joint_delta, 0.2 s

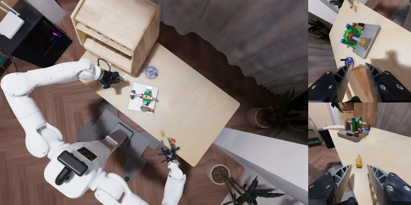R joints 50 0 -108 -88 60 -38 34, 297 -338 38, 48 72 -50, 83 -55 0, 41. L joints -26 -34 52 -99 -17 -20 -25, 461 154 165, 26 -58 -77, -66 48 -58, 32. Camera 429 -148 1280, 4 3 -100, 58 -81 0

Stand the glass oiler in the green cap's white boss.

R535564521498448560511495 L500500500500500500500499
